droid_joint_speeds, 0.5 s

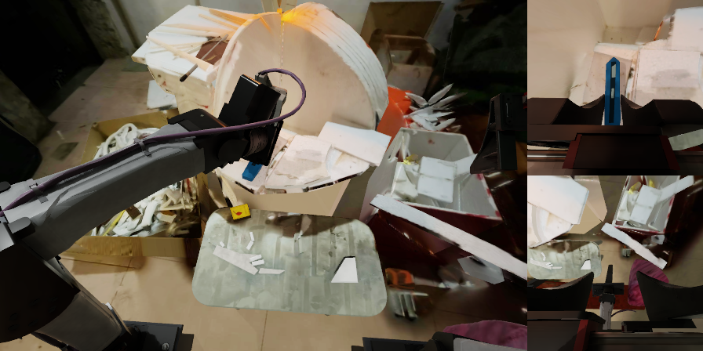R joints -11 85 111 -87 -4 -10, 276 -357 320, 48 -2 -87, -1 -100 2, 87. L joints -38 104 91 -31 -16 -10, 404 40 188, 70 -22 -68, -35 -93 -6, 30. Camera 36 1 628, 56 6 -83, 6 -100 -3

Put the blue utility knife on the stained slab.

[0.00, 0.00, 0.00, 0.00, 0.00, 0.00, 0.00, 0.00, 0.05, -0.01, 0.01, 0.00, 0.00, 0.80]
